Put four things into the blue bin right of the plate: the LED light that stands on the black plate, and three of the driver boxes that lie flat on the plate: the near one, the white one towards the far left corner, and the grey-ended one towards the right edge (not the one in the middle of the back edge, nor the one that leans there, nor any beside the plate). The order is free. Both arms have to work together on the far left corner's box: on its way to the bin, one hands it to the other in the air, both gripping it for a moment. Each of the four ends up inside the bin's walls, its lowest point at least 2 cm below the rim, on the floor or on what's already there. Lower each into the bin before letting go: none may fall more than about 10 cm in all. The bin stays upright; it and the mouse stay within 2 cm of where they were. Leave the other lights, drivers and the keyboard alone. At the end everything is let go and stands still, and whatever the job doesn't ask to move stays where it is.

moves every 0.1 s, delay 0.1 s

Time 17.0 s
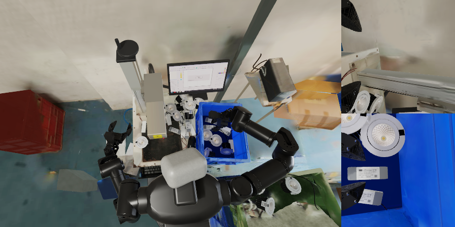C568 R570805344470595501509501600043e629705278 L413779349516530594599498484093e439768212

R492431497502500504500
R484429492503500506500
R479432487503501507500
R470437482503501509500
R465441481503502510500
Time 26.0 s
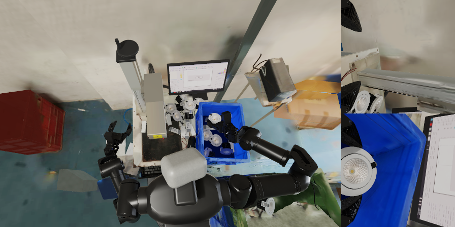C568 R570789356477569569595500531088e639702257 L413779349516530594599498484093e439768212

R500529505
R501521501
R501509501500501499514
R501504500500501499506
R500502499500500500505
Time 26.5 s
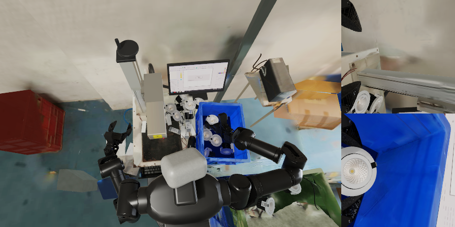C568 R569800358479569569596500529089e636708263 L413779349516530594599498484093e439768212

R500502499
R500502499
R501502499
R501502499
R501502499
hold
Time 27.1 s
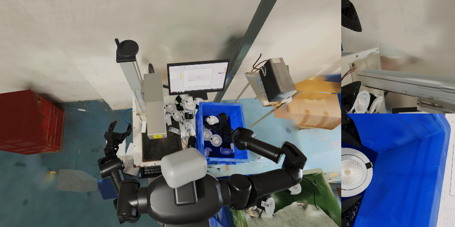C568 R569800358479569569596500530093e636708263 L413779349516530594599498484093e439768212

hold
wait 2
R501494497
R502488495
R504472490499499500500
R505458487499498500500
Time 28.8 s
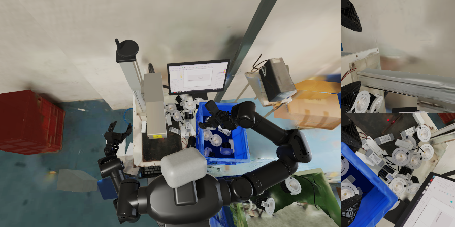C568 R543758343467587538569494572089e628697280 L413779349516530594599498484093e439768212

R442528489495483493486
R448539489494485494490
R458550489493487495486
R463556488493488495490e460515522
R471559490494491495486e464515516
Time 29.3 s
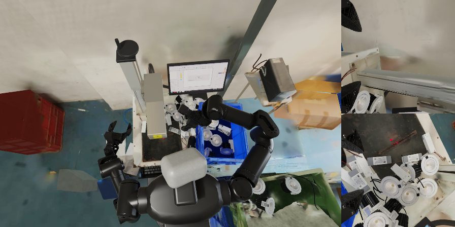C568 R515776340468593520546496589070e605704303 L413779349516530594599498484093e439768212

R476558492496493496490
R483550495497496497492
R488542495497497498500
R494527499
R498518498
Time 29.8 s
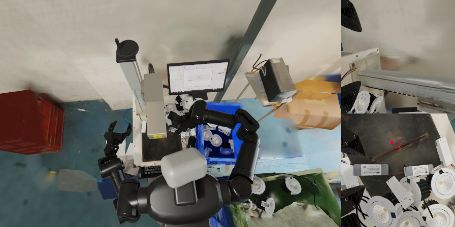C568 R505801338471595512537499593057e591712308 L413779349516530594599498484093e439768212

R499508500
R499502499
R499499500
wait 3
R498507500
R496514500
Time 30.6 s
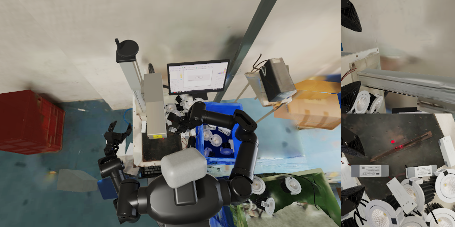C568 R504804338471595512537500593056e590715308 L413779349516530594599498484093e439767211

R496525499 L505504498498499500500e487495490
R495531499 L510508495496499500500e484493486
R497525498 L522517488491500502500
R499517498 L530522485488498502500
R499508500500499500460 L536523484487498501500
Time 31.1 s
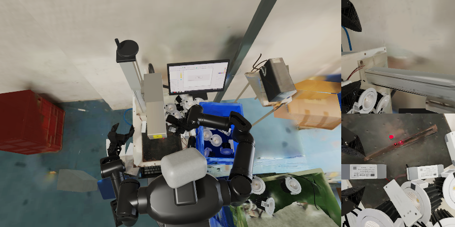C568 R501815339471595512537500593056e587719307 L418784346513539591599498487093e436766207

R500505499500499500460 L538524484487497501500e497497494
R500502500500500500466 L538524485487497501481e495498498
R500501499499500500485 L538526484486499502481
R501494499499500500485 L534524488488498501469
R501487499500500500485 L531521493490498500478
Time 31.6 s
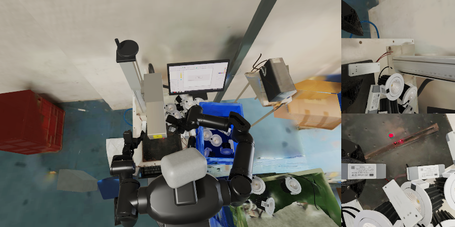C568 R501816339471595511536500593028e586719307 L434798336505561579600500494076e437766207

R499482501 L521517498493499500485
R499483502 L512511503496499500494e496502510
R500490502 L505506502e493500505
R500496501
hold
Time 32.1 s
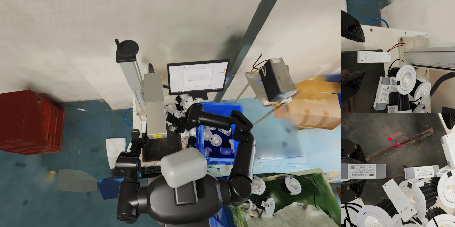C568 R501810339471595511536500593028e587717308 L442805335502568573600500497057e439768212

hold
R502492500500499500490 L500506504
R505485499500498500490 L501513508
R510469500500494500490 L501521513
R514456499499492500490 L501526515e488499508
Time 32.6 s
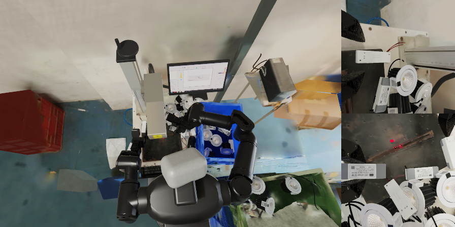C568 R503806337471595510533501594028e589714308 L442808338502568573600500497057e439768213

R518441502501490500490 L501522511e486499506
R521434499502488500490 L498516506
R523432500503487500490 L500507504500501500460
R525433499502487499490 L500503502500501500460
R531436499502487498490e527448483 L500500501500500500465
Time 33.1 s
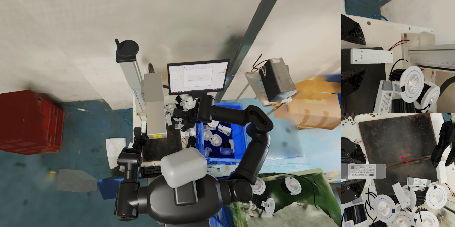C568 R514777334470596502513502599028e601695305 L442816342503568573600500496039e435768215

R537441498503486498490e532451475 L500499501500500500483
R550454498503485499490 L501493499500501500485e487497499
R558466497502485499490 L502488497501502500485e484495498
R567483495501486498490 L508481485502510501485
R569492494500485499490 L518479471501516501490
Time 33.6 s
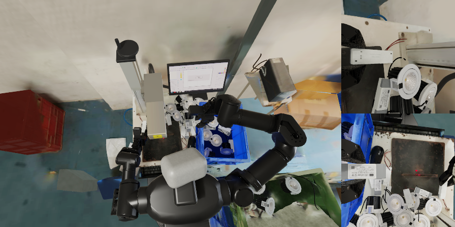C568 R537752332473596496485499599028e619679290 L444813340506568573600499492028e430766214

R563508493499487499490 L530480465501522501490
R555518495500488499490 L543482463501527500490
R538530494499489499490 L550486464501529501490
R525540496499492499490 L554489466501530501490
R508555494499492498490 L556491467500529500490
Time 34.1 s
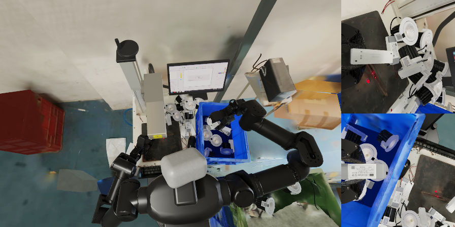C568 R563759329476597491460499592028e634687271 L464803323538566565586500450028e411755207

R498565495499493498490 L556491468500529500490
R492565492498494499490 L557490471501529500490
R493561494498497499490 L556490472501528500490
R496548495 L550491475501525499490
R500537495 L543491479501522499490
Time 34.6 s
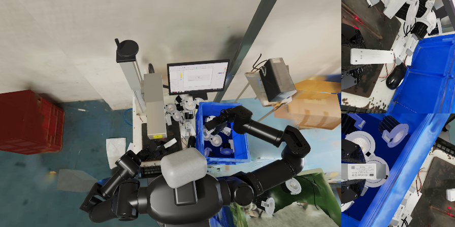C568 R561789328478597489452499588028e631692277 L492798306566565538550500414028e399748218

R501525498 L528495485501515499490
R501518498 L518496492501509500490
R500508499500500500516 L507500496500504500490
R501502499500500500516 L504498499
R501500500500500500513
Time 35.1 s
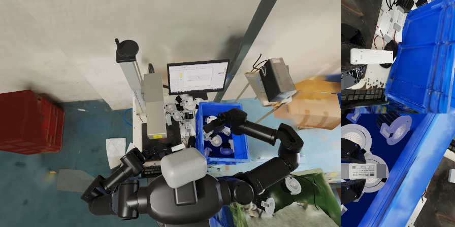C568 R561798327479597488452500588034e629695281 L503796301573564525532500405028e398748226

R500500499500500500505
hold
hold
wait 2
R501493500
R501486501
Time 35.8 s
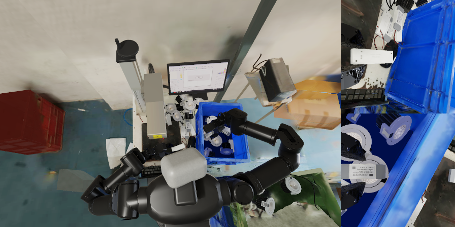C568 R561798327479597488452500588043e629694280 L503796300573564525532500405028e398748226

R503469501
R505454500501502501500
R504440497501504502500
R502433492501505502500
R489437490501506503500
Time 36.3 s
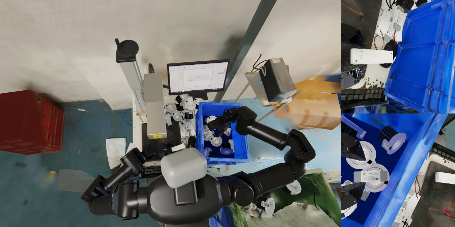C568 R564777324478597488456501590043e633691273 L503796300573564525532500405028e398748226

R477444487501505504500
R463459484500503503500
R453471483499503502500
R443489480498501502506
R437502479499501503506
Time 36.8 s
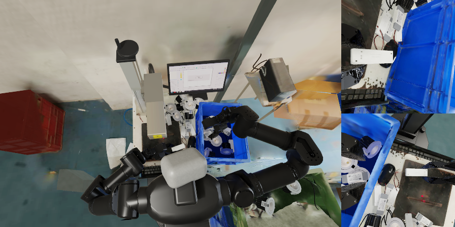C568 R547756317471595489465501594044e631684275 L503796300573564525532500405028e398748226

R442522476498501503508
R449535477498500502506
R460547477498500502507
R467552480499500502505
R478549483498500501505
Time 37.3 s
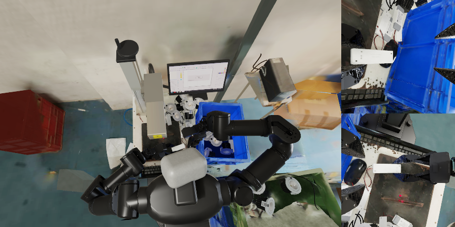C568 R520772308466593490468499595054e616684294 L503796300573564525532500405028e398748226

R484542486
R489528492
R493518494e494516505
R496508498e498510501
R498502498
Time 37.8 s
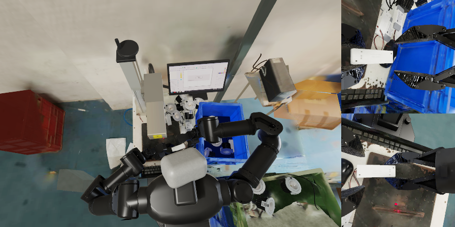C568 R514787304465593488467500595058e609694301 L503796300573564525532500405028e398748226

hold
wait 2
R497505499
R495511498
R493519497
R492524496
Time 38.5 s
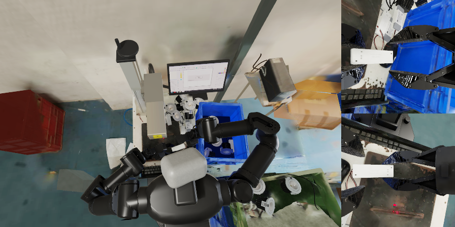C568 R512790304465593488468500595058e608697302 L503796300573564525532500405028e398748226

R494519495
R496513496
R498506499500500501460
R500503499500500500460
R500501500500500500464
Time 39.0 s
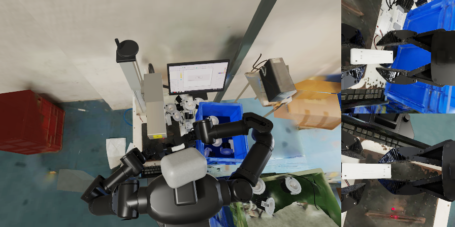C568 R509797303465593488468500595039e605701304 L503796300573564525532500405028e398748226

R500500499500500500483
R500500499500500500485
R500500499500500500485
R500500499500500500485
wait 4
L500499501500500500533
L500499501500500500533
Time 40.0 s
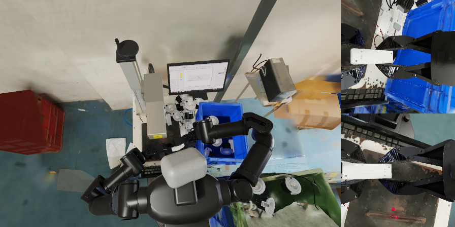C568 R509797302465593488468500595028e605701304 L503796300573564525532500405031e397747226

L493499499500500501527
L487498496500500501511
R502494504 L473496490
R503488507500501500490 L462494486
R507471515500504501490 L454495485500499502507
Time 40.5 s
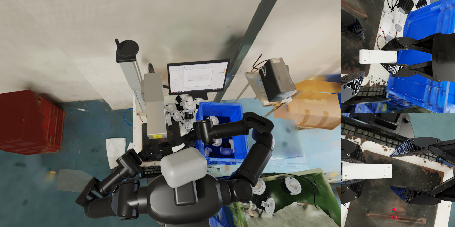C568 R510796303465593488468500595028e606699303 L497794298573563525532500405060e393741221

R511459520500505501490 L452494484500499502507
R515447529502507502490 L450494482499500502516
R518440531502508502490 L450495482499500502513
R523439534502509502490 L454496485499499502520
R527442535502509502490 L459495488500498501515
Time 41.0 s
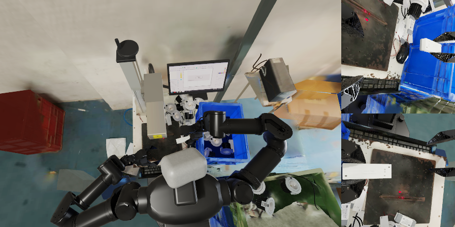C568 R518773313462592491478501598028e616689295 L474789289573564524531500405076e384718207

R539452536502510502490 L471496493500498501514
R547461537502511502490 L481499497500498501508
R555476536501512502490 L491499499
R559486534501512503490 L496501500
R562500532500512503490
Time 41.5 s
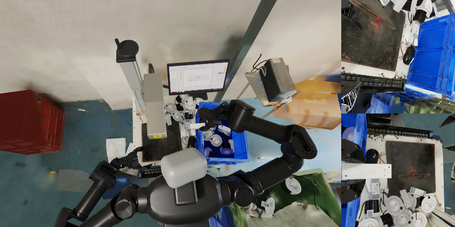C568 R542753329459591499496499600028e629685279 L464787287573564525533500405092e388716194

R562508531500512502490
R556522528499511501490
R548531527499510501490
R534547523498509500490
R524558523498508498490
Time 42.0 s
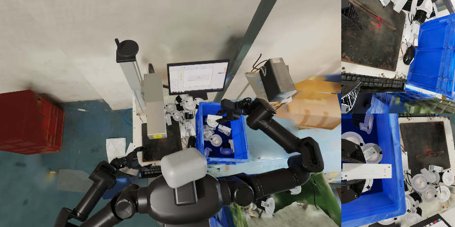C568 R569762344456590508514498599028e636691266 L464787287573564525533500406092e388716194

R512561514498505498490
R505559510498504499490
R501548503498502499490
R501538499
R500525499
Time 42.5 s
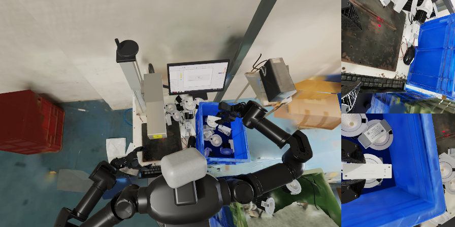C568 R573790351459590510522499598028e633696273 L464787287572564525533500406092e388716194

R500518498
R500508500500501500516
R501502500499501500516
R501500500500500500513
R501500501500500500505
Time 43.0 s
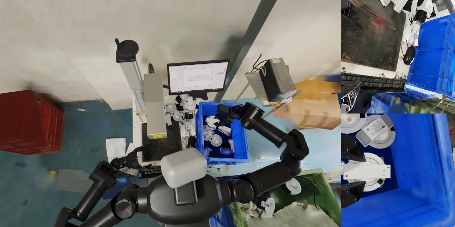C568 R573794350459591510522500597040e632697275 L464787287572564525533500406092e388716194

hold
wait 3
R501493500
R501486500
R502468499
R503454497
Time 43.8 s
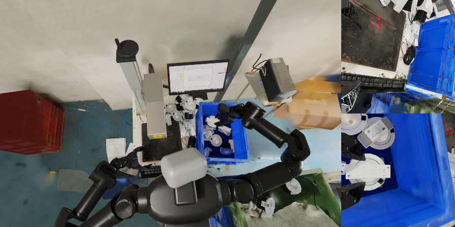C568 R574790349459591509522501597043e633696273 L464787287572564525533500406092e388716194

R502441494502500500508
R502436489502500500508
R501444490502499501521
R501454491502500500517
R501471493501500500526
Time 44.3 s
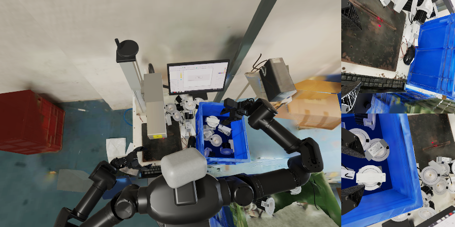C568 R575763344459591509522501597058e637692265 L464787287572564525533500406092e388716194

R499480497502499500518
R501492498501500500512
R500497500
hold
hold
